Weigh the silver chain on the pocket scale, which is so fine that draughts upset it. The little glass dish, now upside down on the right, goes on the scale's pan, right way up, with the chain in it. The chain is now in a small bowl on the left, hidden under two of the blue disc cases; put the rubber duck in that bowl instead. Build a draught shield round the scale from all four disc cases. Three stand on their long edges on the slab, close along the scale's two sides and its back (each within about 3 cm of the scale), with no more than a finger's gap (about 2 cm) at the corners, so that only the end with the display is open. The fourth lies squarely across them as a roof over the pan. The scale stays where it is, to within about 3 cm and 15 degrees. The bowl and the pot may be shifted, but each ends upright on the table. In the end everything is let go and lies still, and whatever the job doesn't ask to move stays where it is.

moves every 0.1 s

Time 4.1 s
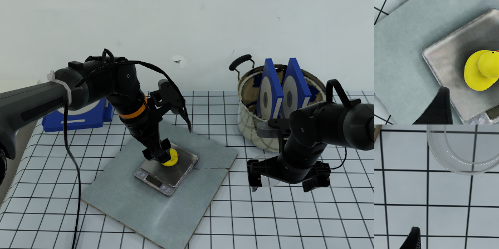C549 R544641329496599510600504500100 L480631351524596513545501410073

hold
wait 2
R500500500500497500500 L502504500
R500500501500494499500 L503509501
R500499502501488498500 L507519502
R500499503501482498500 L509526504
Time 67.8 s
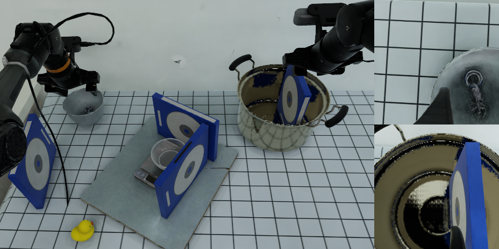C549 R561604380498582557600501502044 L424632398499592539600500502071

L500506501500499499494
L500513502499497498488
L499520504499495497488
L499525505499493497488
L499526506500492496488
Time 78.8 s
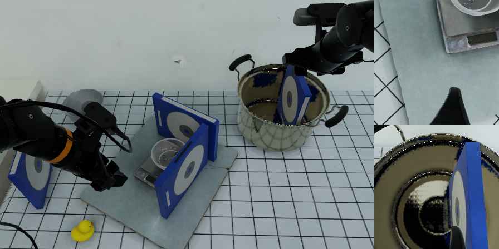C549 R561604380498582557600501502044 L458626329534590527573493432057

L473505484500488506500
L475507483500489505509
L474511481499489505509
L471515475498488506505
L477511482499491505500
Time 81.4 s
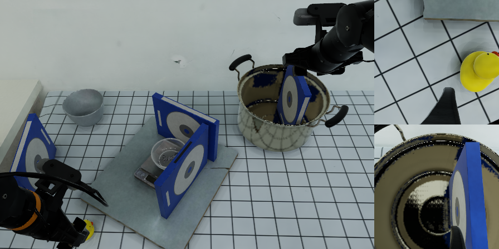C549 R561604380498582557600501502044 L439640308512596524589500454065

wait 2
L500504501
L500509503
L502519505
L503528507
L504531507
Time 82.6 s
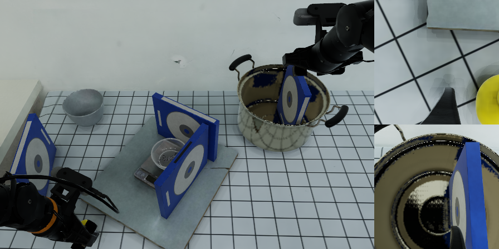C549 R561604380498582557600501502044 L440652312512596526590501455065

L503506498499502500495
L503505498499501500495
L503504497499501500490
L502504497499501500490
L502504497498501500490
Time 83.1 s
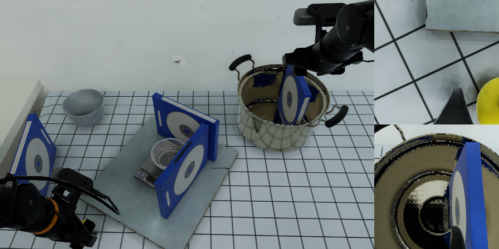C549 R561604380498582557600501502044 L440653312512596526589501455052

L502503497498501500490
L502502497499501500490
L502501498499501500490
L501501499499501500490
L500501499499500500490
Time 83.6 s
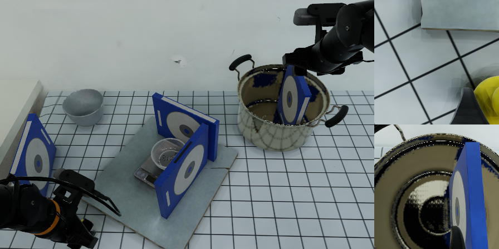C549 R561604380498582557600501502044 L441653312512596525589501454038

L500501499499500500490
L500501499499500500490
L500500499499500500495
L500500499500500500495
L500495499500500500495
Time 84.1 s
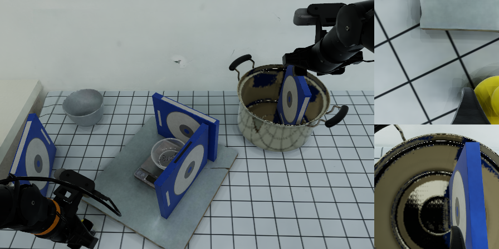C549 R561604380498582557600501502044 L441653312512596525589501454037

L501490500500500500505
L501479505
L502468513
L503466526502498499500
L503469535502497499500
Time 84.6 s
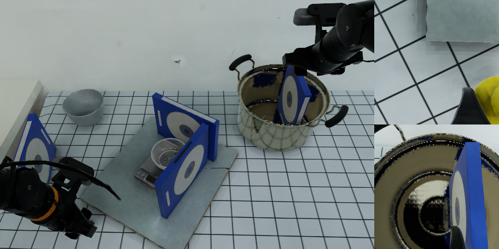C549 R561604380498582557600501502044 L442646316512596524589500454036

L503474539502496498500
L501478540501495498505
L499481540501495499500
L498482542501494499500
L497486533501495500500
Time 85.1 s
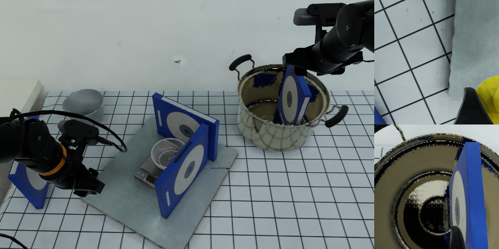C549 R561604380498582557600501502044 L443638332513596525591498459035

L495486533501494500500
L493486535501494500500
L491484541501493499500
L492486533502494500500
L491486533502494500500
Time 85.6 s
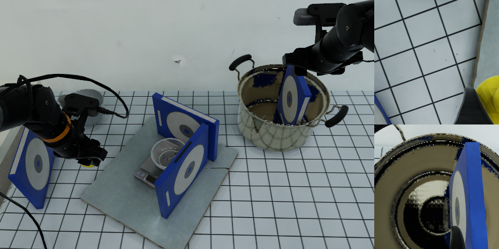C549 R561604380498582557600501502044 L442635346512596526594498465034

L490486536502493500500
L487485542502492500500
L489486533502493500500
L488487533502493500500
L487487536502493500500
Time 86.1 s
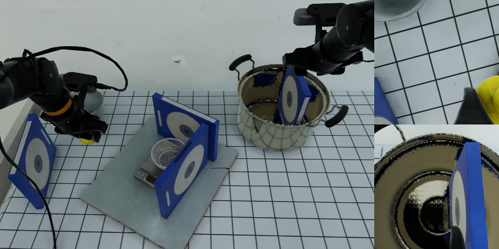C549 R561604380498582557600501502044 L439632360509596528596498473034

L485486542502492500500
L488488532502493500500
L486489531503492500500
L485489534503491500500
L482489539504491501500
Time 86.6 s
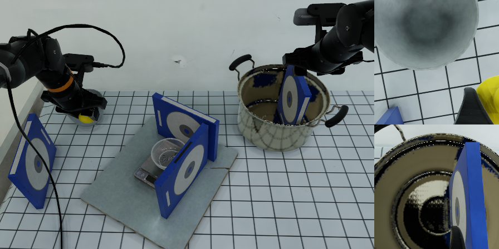C549 R561604380498582557600501502044 L435630375507595530598499482034

L479490541504489501500
L478491541505489500500
L480492535504489500500
L479498532504489500500
L479503532504489500500
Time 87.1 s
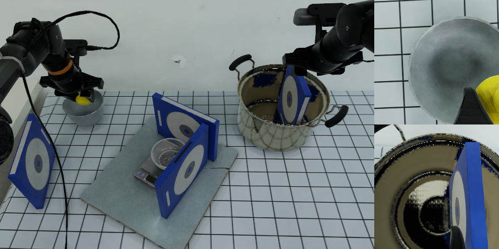C549 R561604380498582557600501502044 L429631391502594534600499495034

L482514527503491500500
L486523520502494500500
L491527513500496501500
L494528510500498501500
L496520508500498500500
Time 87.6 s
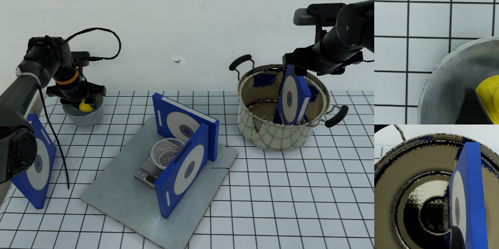C549 R561604380498582557600501502044 L426645396500595532600500500034

L496513506
L497503506502498500500
L497497505
L496493506503499500521
L497491506503499500521
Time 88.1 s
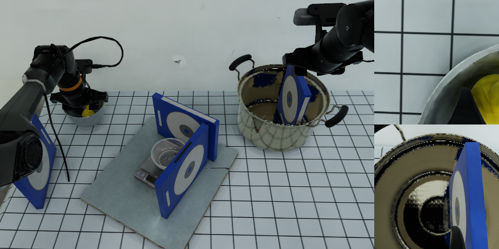C549 R561604380498582557600501502044 L425649397500595531600500501047

L497491506503499501513
L497493503
L497495502
L497495502
L498496501
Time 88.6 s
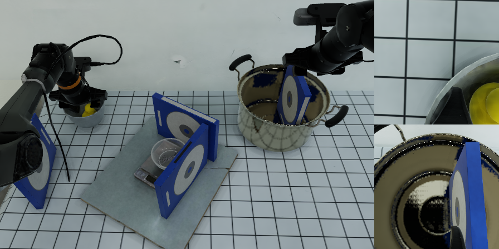C549 R561604380498582557600501502044 L425648397499595532600500501054

L499492501
L499488501502500500500
L500476500503500500500
L500465499505500500500
L498454493506500500500
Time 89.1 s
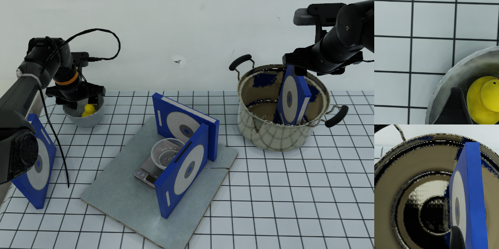C549 R561604380498582557600501502044 L425642396499594533600500502054

L497448488506500500500
L491447480507499500500
L486447473508499500500
L482450466510499501500
L481452462511499501500
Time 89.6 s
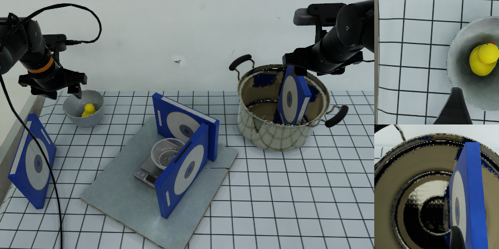C549 R561604380498582557600501502044 L420622384498592539600501504054

L484461462512499502495
L486469464511499502495
L488475468510499501500
L489482467509499501500
L489485465509499501500
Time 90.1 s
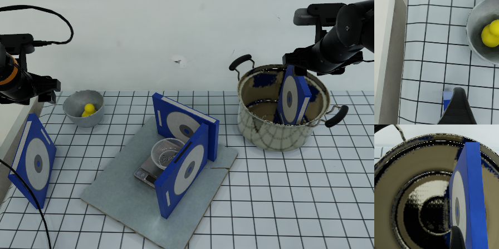C549 R561604380498582557600501502044 L414612368495587548600501507050

L490488464510499501500
L491493463510499501495
L493497463510499500495
L494500463509498500500
L497503468509498500500
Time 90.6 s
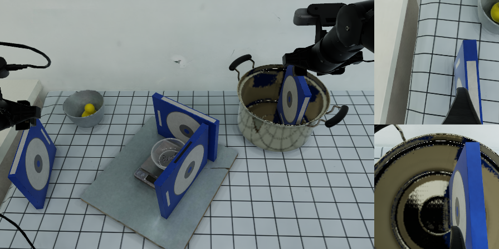C549 R561604380498582557600501502044 L410611351494583556600501510046

L499505474508498500500
L500505480507499500500
L500504484506499500500
L500502488506499501500
L500500492505499501500
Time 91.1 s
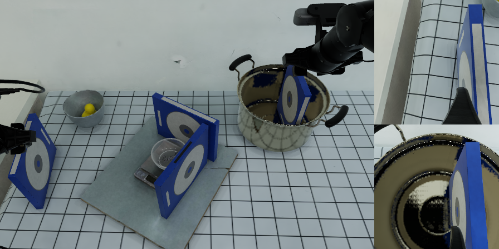C549 R561604380498582557600501502044 L410615342493580560599500511046

L499500494505499501500
L499500495504499500500
L499500494504499500500
L499500494504500500500
L500501494504500500500
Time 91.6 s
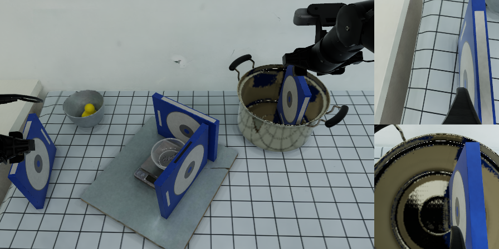C549 R561604380498582557600501502044 L410616338492579561599500512046

L500500497504500501500
L500498500503499501500
L500497501
L499496502
L500496502
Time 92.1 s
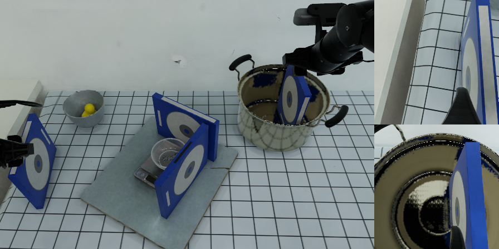C549 R561604380498582557600501502044 L410617337491578562599500514046

L501497502
L501497502
L501499501
hold
hold
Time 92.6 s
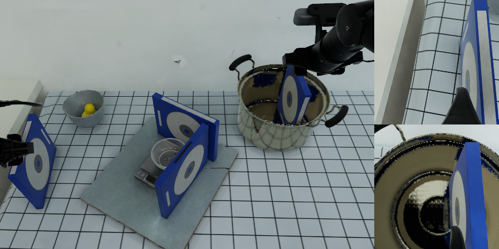C549 R561604380498582557600501502044 L410616338491577563599501513046

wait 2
R500503502
R500506505
R501514511 L500503503
R501519517501501499500 L499506507
R501519520 L499513513
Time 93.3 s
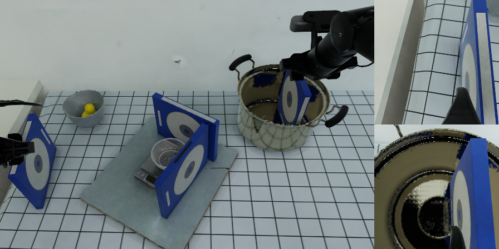C549 R561610382499583555600500502044 L410617339491576564599501513046

R500517519 L498521519
R500511515 L497522521
R500506512 L496519521
R501502509 L496514517
R501499508 L497510514
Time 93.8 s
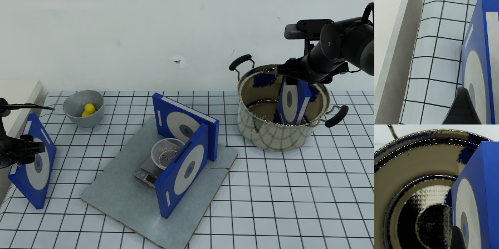C549 R561616386499583555600500502044 L409625344491577563599500514046

R501497506 L498507510
R501496505 L499505508
R502496504502500500460 L499503506501500500460
R502496504502500500460 L499501504501500500460
R501497503502500500470 L499501504500501500469
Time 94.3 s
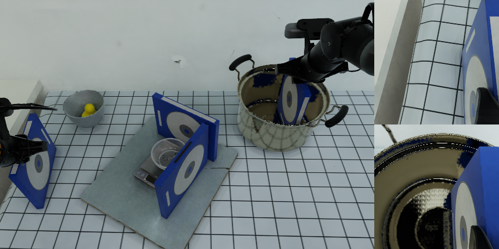C549 R561616387499583556600500502015 L409626346491576564599500513015

R501498502501500500486 L499502502500501500486
R500498501501500500486 L499501502500500500486
R500498501501500500486 L498501502500500500486
R500493501 L498497501
R500489500 L498493501
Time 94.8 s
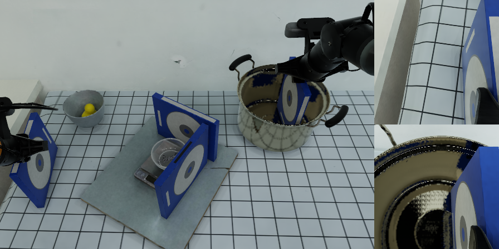C549 R561615388499582557600500502015 L410626347492576564599500512015

R500477500 L504483500499501500490
R500468498 L510474500499503500490
R500461497500500500490 L522471500499508500490
R499458495 L534472501500513500490
R499466495 L532479500500512500490
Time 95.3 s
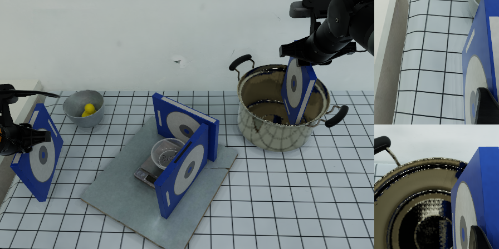C549 R562604389500581558600499501015 L416619348497577564600500505015

R498469494501499501490 L536484501499514500490
R498470494 L539486502499515500490
R497472495 L540487503499516500490
R497475495 L542489503500517500490
R497481495 L544491504500517500490
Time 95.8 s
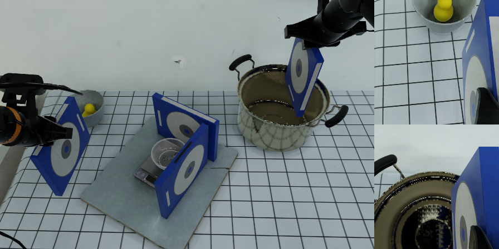C549 R562593389501580560600499501015 L430615349510578562599500485015

R497487495 L542493504500516500490
R497492495 L543496505500516500490
R497497496 L544497505500517500490
R497500496 L543498504501517500490
R497501496 L539498503501515500490
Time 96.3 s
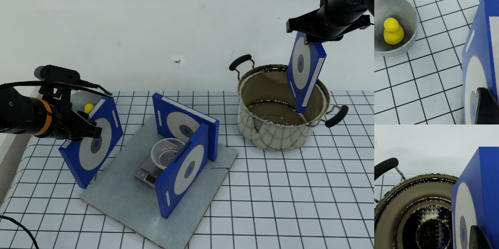C549 R562590389501580560600499501015 L447614352523577559593500464015

R497501497 L533498502500513500490
R497501497 L527497502500510500490
R498500497 L522497500500509500490
R498500498 L519497499500508500490
L516497499500506499490
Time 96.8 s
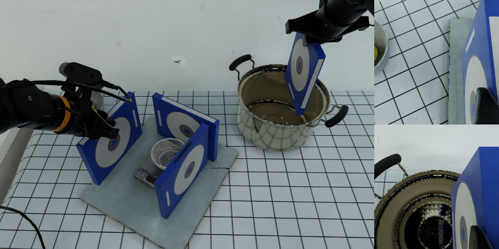C549 R561591388499581559600500502015 L456614353529577557589501454015

L514497499500505499490
L513497499500505499490
L513497499500505500490
L513497498500506500490
L512498498500505500490
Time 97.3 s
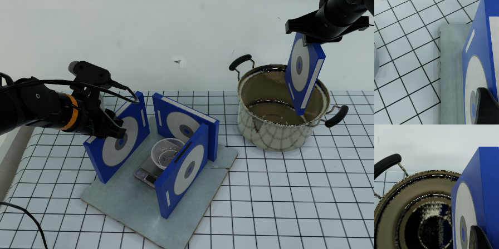C549 R561591388499581559600500502015 L459614353532577556586501450015

L508498498500504500490
L506497498
L504496498
L504496498
L504497497
L504497497
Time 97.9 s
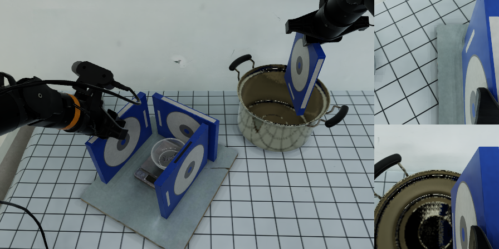C549 R561591388499581559600500502015 L460615353533577555586501448015

L504497498
L503497499
L501497499
L500498500
L500498500
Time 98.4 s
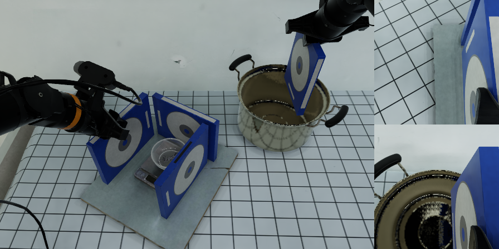C549 R561591388499581559600500502015 L461614353534577554585500447015

hold
hold
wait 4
L502502501
L504504502
R498495498502502502490 L508509504
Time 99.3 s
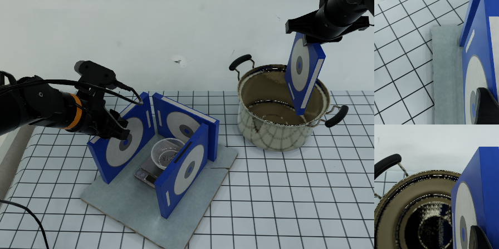C549 R561591388499581559600500502015 L462614353534577554584500446015

R496490495503503504490 L510514506500500499490
R491482490506506510490 L508518507
R486475487509507515490 L506519506
R478473486511508519490 L503517504
R473473487512508522490 L501517502
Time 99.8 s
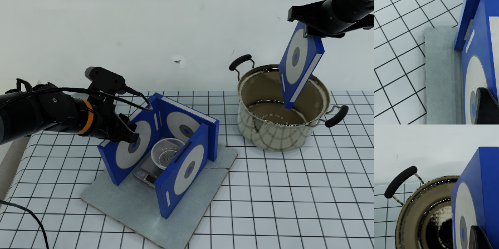C549 R557582383493574567599515494015 L465619354536576554584499446015

R468479489511507523490 L499515501
R465484492510506524490 L498513501
R462491495509505525490 L498510501
R460495496508505525490 L498508500
R458500497507505526490 L498507500500499501522
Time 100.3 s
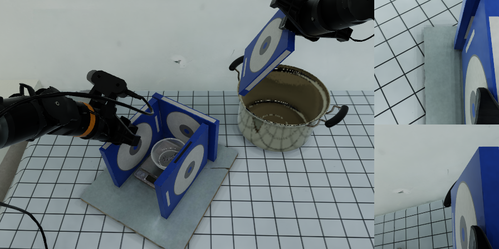C549 R543576379478560577588546490015 L466620354536576555584499446017

R457502496507505526490 L498507500500499501522
R457506494506505526490 L498507500500499501517
R457509492505504526490 L498507499
R470506494503503519490 L499507499
R473508492503504518490 L499502498
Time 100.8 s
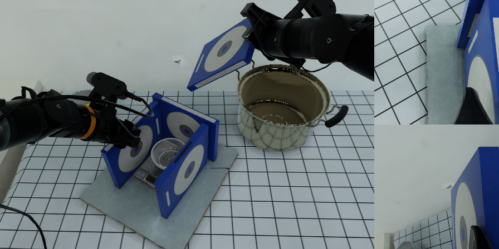C549 R526580376465546581570571489015 L465622354535576555585500447035

R471511488503504519490 L499496497
R476510489502504517490 L499494497
R474514486502504518490 L498487494
R474516484503505519490 L497479492
R478514485503505518490 L497479491
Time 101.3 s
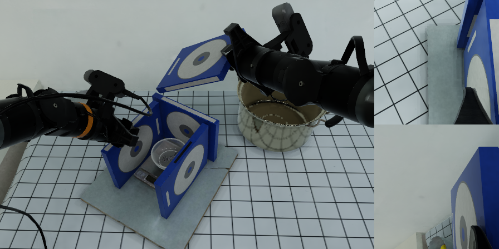C549 R515586370461536585550586487015 L464619353534576555585500447035

R477516482504505518490 L493476489
R477519479505505517490 L490472489
R480519481504504514490 L491472490500500498500
R484524478502505515490 L483473489501500498507
R487526475502505515490 L476475487501501497507
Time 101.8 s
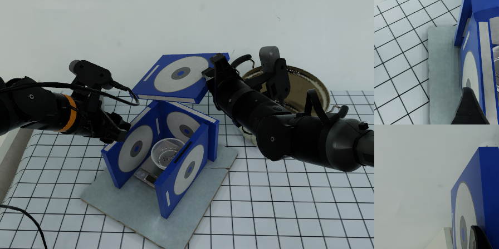C549 R506592361459523588530595490015 L461610349536575556585499447040

R490526475502505514490 L474477485502501497500
R492526471502505513490 L470484484502501497512
R495525469502504511490 L468489484502501498511
R498523469502504510490 L468491485502501498506
R500517479501503507490 L479493488
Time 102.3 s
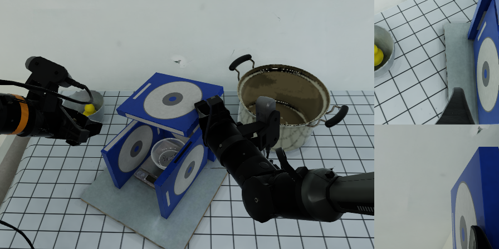C549 R503601348460514591514599491015 L448604345537572559585499447052

R502512486501502504490 L483494489502502498507
R502509490501501503490 L483495490502501498507
R503509491 L483495490503501498500
R502509492 L485495491503501498500
R501509493500501501490 L489496492
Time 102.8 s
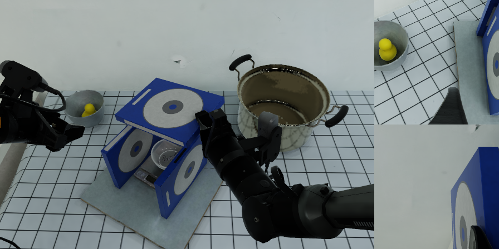C549 R503602345461512591510599492015 L440603343538569562585500448059

R501509494 L492496493
R502508496 L494496493501501498500
R502507498 L495496493
R502506499 L494496493502501498500
R502506499 L494496493
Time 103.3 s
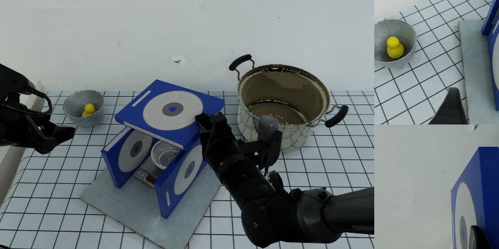C549 R503603344461511592509599491015 L436603342538567563585500448059

R502506499 L497496494
R501505499 L500496495
R500503499 L502496496
L503497496
L503497496
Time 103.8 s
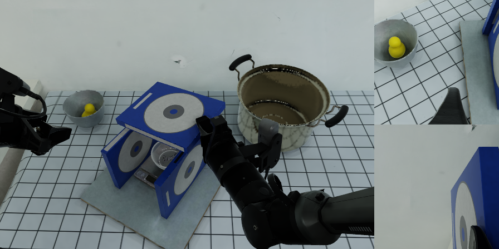C549 R503604343462511592509599492015 L436603341539567564585500448059

L502497497
L501499498
hold
hold
hold
R500503499501500500490
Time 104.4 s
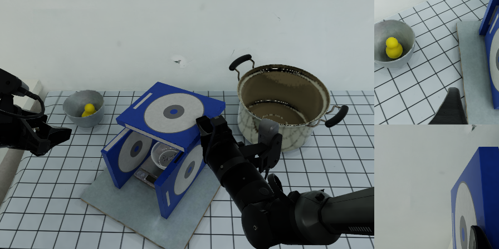C549 R503604343462511592509599492015 L436602340540566563585500447059

R500505499
R500509498503499500490
R500511497504498500490
R499511497504498500490
R497509497503498500490
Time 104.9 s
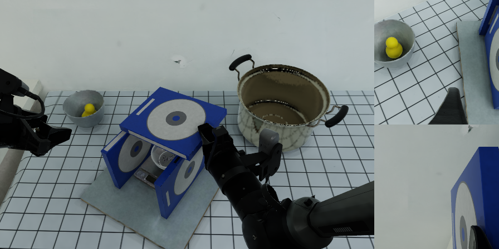C549 R504609343462509592509599494015 L436602340540566563585500447059

R497507498
R497506498
R497505499
R497504499
R497502499
